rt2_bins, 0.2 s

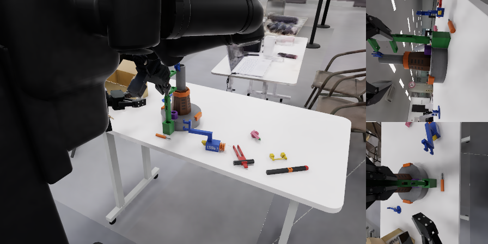R 390 31 195, 50 5 -86, -9 100 0, 12. L 375 137 143, 82 -57 -8, 56 82 -4, 79. Camera -345 -555 631, 70 48 -52, 56 -83 -1

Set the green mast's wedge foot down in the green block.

0 127 128 128 128 130 128 255 128 128 128 128 128 128 67
